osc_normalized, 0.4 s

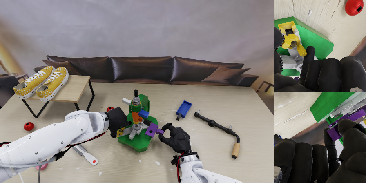R 451 -119 75, 44 86 -25, -89 46 0, 14, tips -36 -137 192, -18 -151 190, -42 -128 96, -29 -131 86, -8 -124 83. L 473 80 74, 0 0 -100, 80 -60 0, 47, tips -27 120 204, -16 176 190, -28 134 93, -16 135 89, 2 128 78. Camera 83 -17 686, 72 1 -69, 1 -100 -1

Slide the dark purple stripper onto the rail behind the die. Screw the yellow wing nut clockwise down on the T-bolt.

[0.000, 0.000, 0.000, 0.000, 0.000, 0.000, 1.00, 0.000, 0.000, 0.000, 0.000, 0.000, 0.000, 0.000, 0.000, 0.000, 0.000, 0.000, 0.000, 0.000, 0.000, 0.000, 0.011, -0.015, -0.016, 0.001, -0.001, -0.358, 1.00, 0.000, 0.000, 0.000, 0.000, 0.000, 0.000, 0.000, 0.000, 0.000, 0.000, 0.000, 0.000, 0.000, 0.000, 0.000]
